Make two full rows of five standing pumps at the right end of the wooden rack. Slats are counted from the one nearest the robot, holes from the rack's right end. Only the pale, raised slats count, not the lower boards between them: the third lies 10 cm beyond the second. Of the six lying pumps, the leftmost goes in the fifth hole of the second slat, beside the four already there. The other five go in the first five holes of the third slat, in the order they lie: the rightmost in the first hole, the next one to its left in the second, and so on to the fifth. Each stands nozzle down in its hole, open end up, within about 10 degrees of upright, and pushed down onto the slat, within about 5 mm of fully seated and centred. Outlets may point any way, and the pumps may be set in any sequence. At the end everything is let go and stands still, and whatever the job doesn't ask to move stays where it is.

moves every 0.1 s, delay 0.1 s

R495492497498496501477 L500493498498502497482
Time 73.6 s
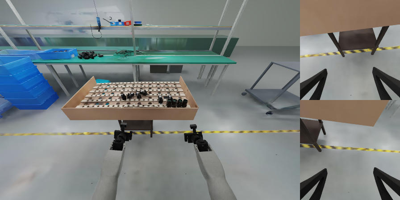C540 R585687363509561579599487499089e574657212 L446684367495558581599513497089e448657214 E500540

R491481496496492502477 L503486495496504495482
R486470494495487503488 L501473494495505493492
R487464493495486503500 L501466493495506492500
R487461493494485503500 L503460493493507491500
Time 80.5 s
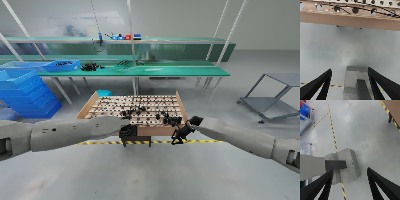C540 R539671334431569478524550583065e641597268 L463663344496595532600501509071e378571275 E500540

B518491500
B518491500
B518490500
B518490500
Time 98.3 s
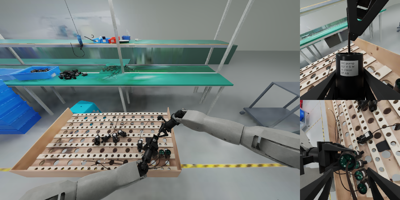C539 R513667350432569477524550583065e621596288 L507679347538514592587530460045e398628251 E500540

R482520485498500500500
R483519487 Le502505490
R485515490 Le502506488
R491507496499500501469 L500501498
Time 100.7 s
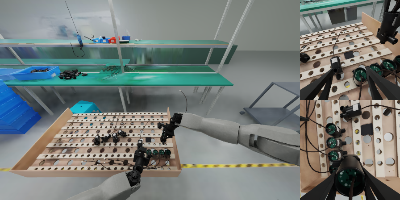C539 R528684356462592492507512599044e620594291 L488689332521542589596507474061e390629229 E500540

R514519515509495494490e496518492 L480521500484490495500e506506486
R507533504504497497490 L482523498484490494500
R505546491 L483529493483491495500
R499539491 L483530499484492495500
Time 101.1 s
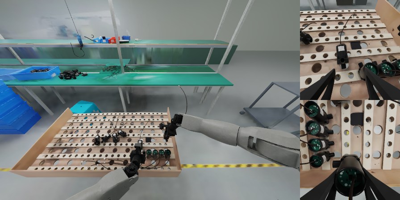C539 R534691362469595501501500600044e619597289 L480697334512559580599495489057e391631226 E500540

R498527498e488522492 L484526506487492496500
R497511504e492517493 L490517505492495498500e511508496
R498507502 L497512507496498499500e513509497
R500507498 L502512508497499499500
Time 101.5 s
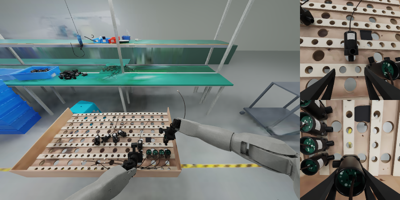C539 R533701361469595500501500600044e615605287 L473705338508570571599489500057e395634225 E500540

R500506500 L502519503496499499500
R499504501 L501514505
R499502501 L500506504
R499501500 L500503505
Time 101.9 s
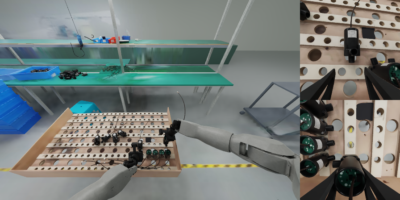C539 R533703360469595499501501600044e615606286 L473711338508573568599488501057e398636226 E500540

R500502500 L501504505
R500503501e498505497 L502505506
R499503501e497506496 L501505506
R498502500 L502503504
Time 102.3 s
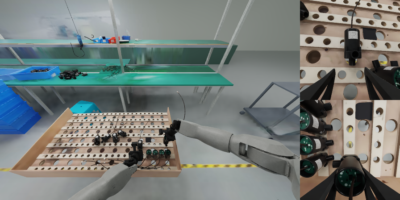C539 R534703361469595501501500600044e614607286 L474713340508573568599488501057e400637227 E500540

R499505497 L501500502e505503497
R499504500 Le505502496
R499502501
L502502497
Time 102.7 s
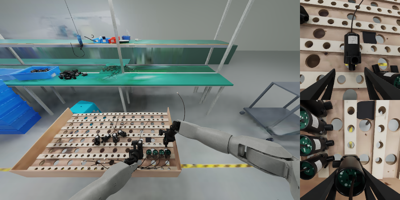C539 R534705360469595499501501600044e614608285 L473712342508572569599488502057e401638227 E500540

L501503496
hold
hold
hold
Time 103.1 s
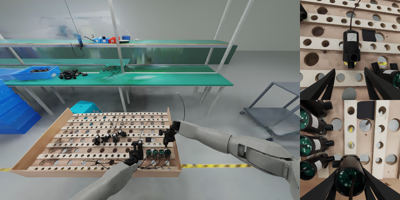C539 R533705360469595499501501600044e614608285 L474713341508572569599488501057e401638227 E500540

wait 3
R501501500 L500501502
R502502500 L501503505
R502502499 L501502505
R502503499 L502501506
R503504499 L502501507
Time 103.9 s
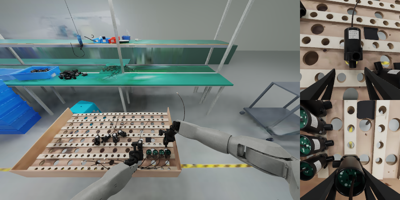C539 R533706360469595499500501600044e613608285 L474716341508573568599488501057e402638227 E500540

R503503499 L502501507
R503503499 L503501507
R503503499 L503502507
R503503500 L502501506
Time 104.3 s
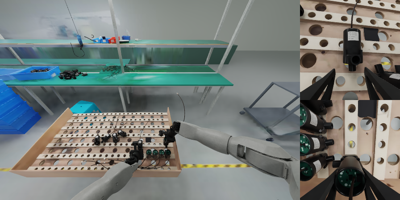C539 R534707359469595499500501600044e613609285 L474717343508573568599488502057e403639228 E500540

R503503500 L502500507
R503503500 L502501507
R502502499 L502501507
R502503500 L503501507
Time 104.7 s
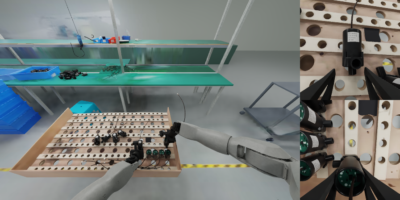C539 R535708359469595499500501600044e613609284 L474719345508573568599488502057e405640229 E500540

R501503500 L503501507
R501503500 L502501506
R500504499 L500501507
R500506500 L499502508
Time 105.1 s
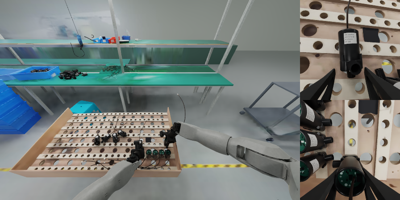C539 R535710359469595499501501600044e613610284 L475721346508573568599488501057e407640231 E500540

R500505500 L501500508
R500505500 L502500507
R500506500 L503501507
R500505500 L502501506
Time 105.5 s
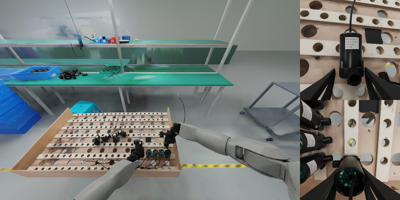C539 R536712360469595499501501600044e612611284 L475723348508573568599488501057e408641232 E500540

R499505500 L502501507
R499505500 L502501508
R500505500 L501500507
R500505500 L502500507
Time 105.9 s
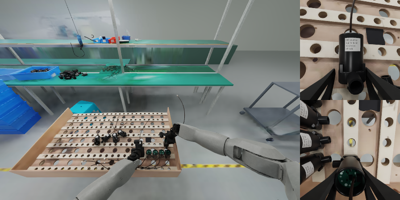C539 R535714360469595499501501600044e610612284 L475724350508573568599488501057e410641233 E500540

R500506500 L502501507e508503502
R500505500 L502501507e508502501
R499502499 L503499504
L502498501
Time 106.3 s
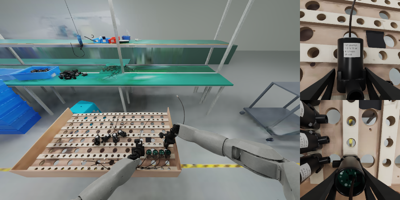C539 R535716360469595499501501600043e610612284 L476725352508572568599488501057e411642234 E500540

L500498501
L500498501
L500498501
hold
R501500500500500500523 L500499501500499499477
R500500500500500500523 L500499500500500499477
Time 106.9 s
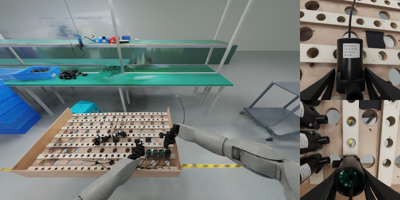C539 R535716360469595499501501600046e609612284 L476725352508572568599488501051e412642234 E500540

R501500500500500500517 L501499500500500500488
L500499500500500500489
L500499500500500500489
L500499500500500500489
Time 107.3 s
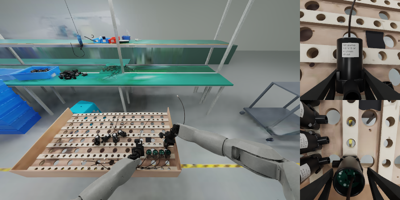C539 R535716360469595499500501600065e610612284 L476725352508572569599488501045e411642234 E500540

hold
R500486499 L500483500
R500473500 L501468500501501500490
R499455501500501501500 L507454501507504500490
R500443504499502501500 L508452501512507502490
R493447501496504503500 L510465499513508502490
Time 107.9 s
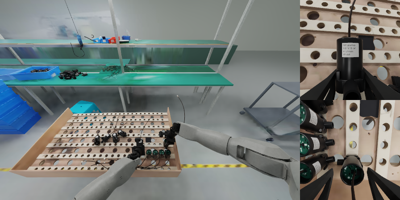C539 R534703358468595498501502600065e614608285 L479711352511568573599489496045e407640232 E500540

R486456499494506505500 L511479498512508502490e493497492
R484469495494506506500e503500497 L509488498510506502490e498499493
R478479488491506507500e498507495 L513488496512507502490
R474486484488509508500 L517483497515509502490
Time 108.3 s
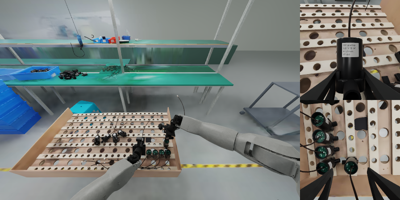C539 R529689360461592495508508599065e617605285 L482706351516557580599493485045e404639230 E500540

R471486485487510509500 L517480497516510502490
R468484485487509510500 L514478500516510502490
R469481487487510510500 L513477502516509502490
R470480488487510509500 L514478501516509502490
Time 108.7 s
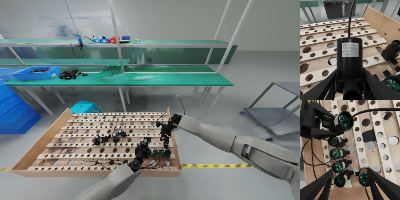C539 R518683355449585486520527594065e615609283 L490701347527541587595501470045e402638229 E500540

R475475488488510509500 L515479500516510502490
R481473490489508508500 L513480500515509502490
R490480493493505506500 L507486502510505502490
R496480496494505505500e507493500 L506482502511506501490
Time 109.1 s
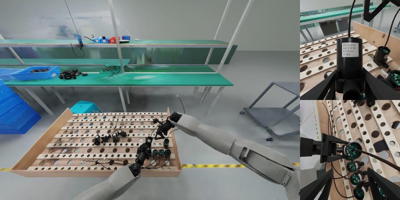C539 R509673351436575480527545585065e613613281 L496695346537524590591511459045e401637230 E500540

R499474499493506505500e510490501 L508473502515509501490
R503481500496503502500 L505475502512508501490
R503489504 L500482504507504500490e497497500
R500496501 L499485503505502500490e498498498
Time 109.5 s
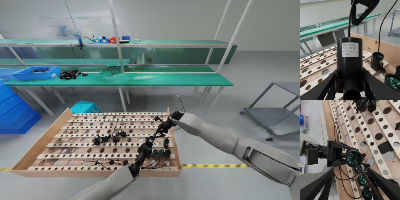C539 R508667351432570480529552580065e615611281 L498688346546512588586519452045e400636231 E500540

R499497499e504488506 L500486501505502499490
R500498499e505486508 L502488499504502499490
R502495502 L502488500504502500490
R502492506 L501489500504502500490
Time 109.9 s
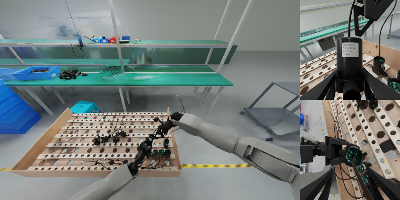C539 R508668349433571478530553580065e616609282 L498685346548508587585521451045e399636231 E500540

R500498500 L500491500503502499490
R499502496e502492504 L500493501
R499503496e502492504 L500494502
L500494502
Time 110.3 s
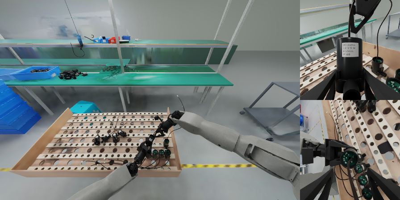C539 R508667350432570479529552580065e617608283 L498684346550506586584522450045e398635231 E500540

R500495504 L500494502
R500496502 L500495502
L500497501
L500498501
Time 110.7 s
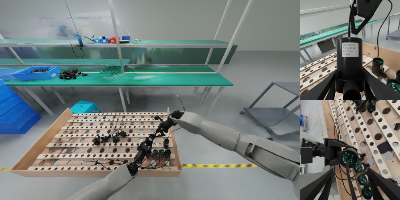C539 R509666351432570480530552580065e617607284 L498683346550505586584522450045e398635231 E500540

hold
hold
hold
hold
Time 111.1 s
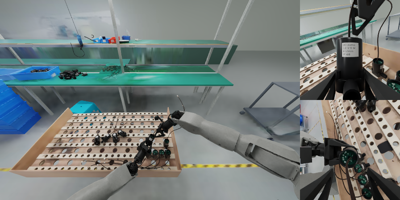C539 R509666350432570479530552580065e617607284 L498683346550505586584522450045e398635231 E500540

R494503498500502499500
R488507497501503497500
R481513492501504497500
R475515489501503497500e489506502
R477515488e490500506
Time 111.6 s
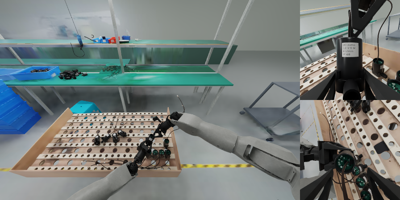C539 R505670351434574486536548580065e615609283 L498683346550505586584522450045e398635231 E500540

R484512493
R491500504501501501469
R497498505501501500469
R499499502500500500482
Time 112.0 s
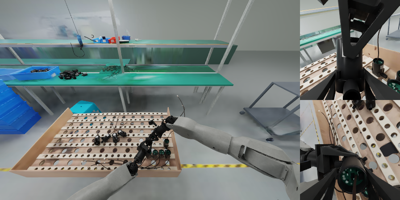C539 R499675347435575485537547580048e612610284 L498683346550504586584522450045e398635231 E500540

R500498500499500501491
R500498500499500500491
R500499499499500500491
L500500499500499500527
L500499499500499500527
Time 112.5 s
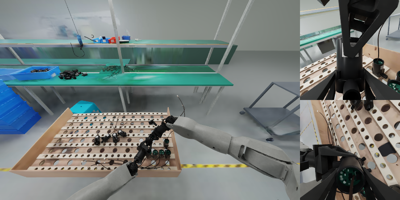C539 R499675348435575486537547580044e612610285 L498683346550504586584522450049e398635231 E500540

Re504486508 L495499490499500500519
R499498500e504483510 L491499481
R503495509 L481501474499498500500
R506493516 L474506470497497500500
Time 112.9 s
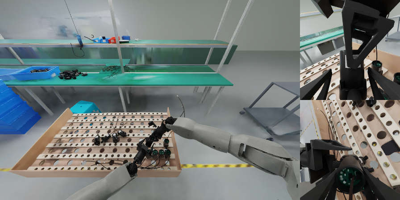C539 R499676347436575484537548579044e612607286 L497679344550503587584522451070e396634230 E500540

R508499514 L474509484493492496500
R509503513e500481513 L473509500491487493500
R512505513503497498490e500476516 L477507511490485492500
R514503515505495496490 L481507513490486492500
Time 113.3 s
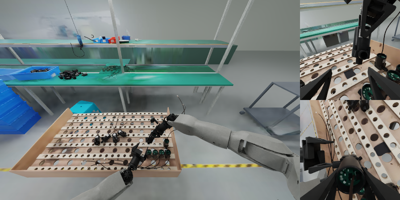C539 R503676352436575485537547580044e613604289 L485684339538509592591512461070e392632223 E500540

R512499515508494495490 L481507513490486491500e511508492
R511501508508493493490 L480508513490485491500e512509492
R510504501508492493490 L481513509489485492487
R509505498507492494490 L483514508489486492487
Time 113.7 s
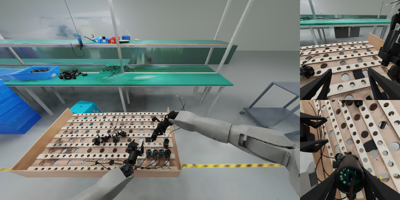C539 R509677358444582489534535587044e613598293 L476684348520517597598497481067e395634222 E500540

R510505500507492494490 L481511511489486492493
R511505501508492493490 L479508513489486492500
R511503503509492493490e502494501 L479509512490486492500
R510502502508492494490e503497499 L480509513490485492500
